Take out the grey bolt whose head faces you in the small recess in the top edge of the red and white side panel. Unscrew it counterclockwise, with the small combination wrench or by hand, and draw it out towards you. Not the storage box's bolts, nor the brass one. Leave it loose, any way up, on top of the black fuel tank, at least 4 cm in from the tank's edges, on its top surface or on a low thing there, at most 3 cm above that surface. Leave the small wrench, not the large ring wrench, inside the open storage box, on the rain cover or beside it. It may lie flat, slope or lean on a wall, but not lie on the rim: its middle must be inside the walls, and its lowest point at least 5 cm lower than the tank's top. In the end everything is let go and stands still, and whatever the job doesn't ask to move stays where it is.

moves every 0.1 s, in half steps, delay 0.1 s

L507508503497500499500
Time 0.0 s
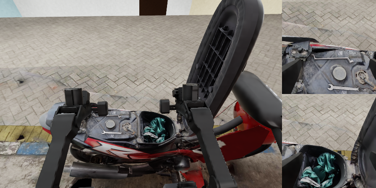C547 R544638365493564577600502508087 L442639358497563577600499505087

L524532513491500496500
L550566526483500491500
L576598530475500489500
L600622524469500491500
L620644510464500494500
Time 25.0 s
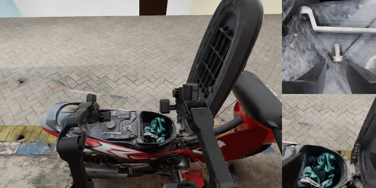C547 R545639365493564577600502507087 L431706377495596528599501513024

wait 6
L495490496
L487468482502498496500
L476438463506496494500
L466414443508494490500
L463400422510494489500
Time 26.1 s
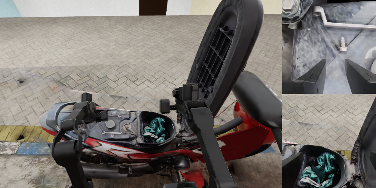C547 R545639365493564577600502507087 L428697373497595531599498516024

L468394407513494490500
L476398398513496490500
L487410396513496490500
L496424400512496493500
L503442412510496494500
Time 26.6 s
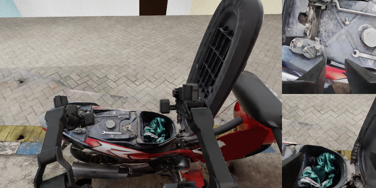C547 R545639365493564577600502507087 L422672349503591541597488520024

L507460433509498495500
L506476459506498499500
L504492484
hold
hold
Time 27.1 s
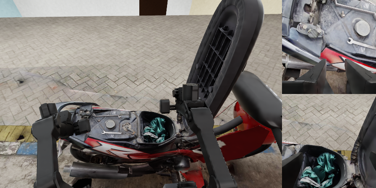C547 R545639365493564577600502507087 L423664338504589546597484521024

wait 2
R490506506499494498500
R460522519494480494500
R419544536487458489500
R378566545484438484500
R343588542482424481500
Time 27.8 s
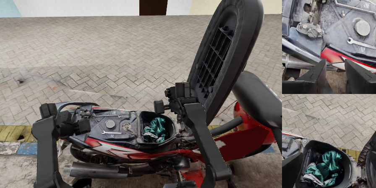C547 R534645369482569570596498526087 L423664338504589546597485521024

R319606528482414481500
R303620505483406482500
R302630480485404483500
R310634455487408487500
R334626440489418490500
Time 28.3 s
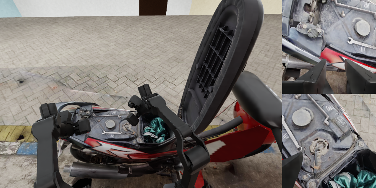C547 R488675370453583531549495587087 L423664338504589546597485521024

R362610433491430496500
R400584441493446497500
R443550462497468499500
R477518485500488500500
R496502498
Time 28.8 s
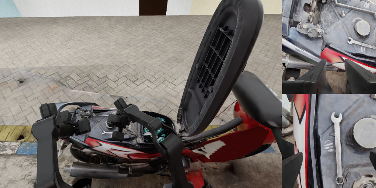C547 R462696356448586502504501600087 L423664338504589546597485521024

hold
hold
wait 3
R495508503500498500460
R491518508500500500460
R490522506500500500460
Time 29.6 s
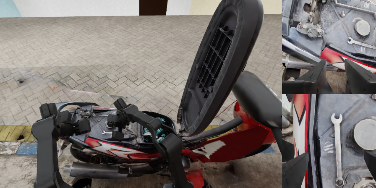C547 R461697357448585501504501600061 L423664338504589546597485521024

R492514502500500500471
R493512504500500500492
R493514504
R491514505
R492514502
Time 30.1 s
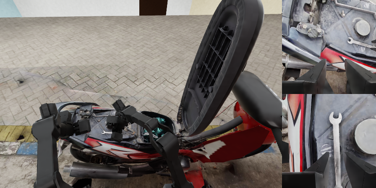C547 R459701358448586501504501600019 L423664338504589546597485521024

R493512504
R495512503
R495512503
R495510503
R497508502
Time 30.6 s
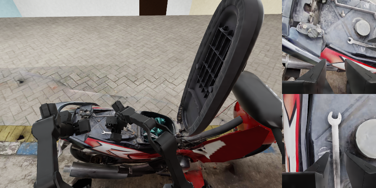C547 R458704358448586501504501600019 L423664338504589546597485521024

R497508502
R498510501
R496510500
R498510501
R498510501
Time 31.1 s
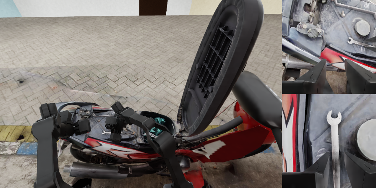C547 R457706359448585501504501600019 L423664338504589546597485521024

R500510500
R500508500
R499510498
R499512498
R500508500
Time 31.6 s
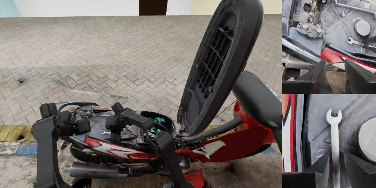C547 R457708359448585502504500600019 L423664338504589546597485521024

R502506499
R502506499
R501508497
R501508497
R502506499
R501506497
R501506497
R501506497
R501506497
R502506499
R501506497
R499506498
R501506497
R502506499
R501506497
R501506497
R501506497500500500481
R501506497500500500481
R500506496497498499493
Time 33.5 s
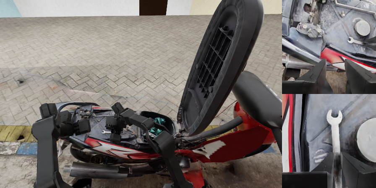C547 R457708359447585503504500600008 L423664338504589546597485521024

R501506497497498499494
R501506497499500498494
R501506497499500498494
R501494497
R501480497
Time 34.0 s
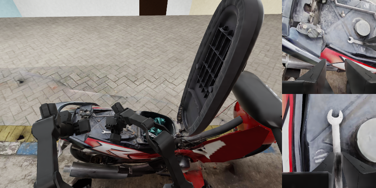C547 R457708359448585502504500600007 L423664338504589546597485521024

R501478497
R498472501
R499466503
R498470501
R499474503501516502494
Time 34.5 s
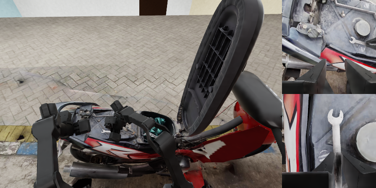C547 R457703358449586500504502600007 L423664338504589546597485521024

R499474503502534503494
R499474503501542502494
R499476503499540503494
R499476503499540503494
R501476502501540502494
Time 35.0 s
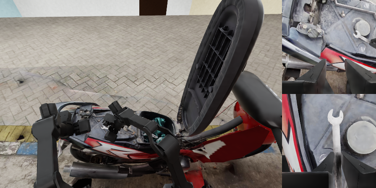C547 R457698359450585515531501595007 L423664338504589546597485521024

R501474502500542500494
R502474503498542501494
R502474503499542503494
R499474503501540502494
R501474502501540502494
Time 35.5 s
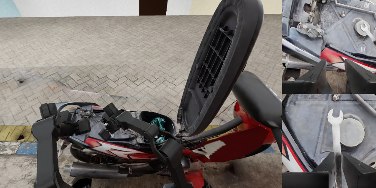C547 R457693359459586532563501578007 L423664338504589546597485521024

R501474502501540502494
R501482502501524502494
R499490503501508502494
R499496503
R498496501
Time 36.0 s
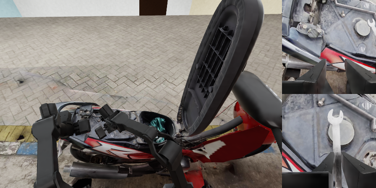C547 R457689360467585541578500563007 L423664338504589546597485521024

R498494501
R500496500
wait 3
R510504508497506499494
R535518528495522499494
R572534555493544500494
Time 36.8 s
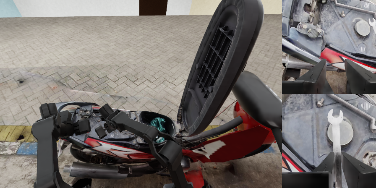C547 R458689361468586541579501561007 L423664338504589546597485521024

R609548575490562499494
R639558581490576499494
R662564576492586498494
R673564565495590499494
R672560551496586500494
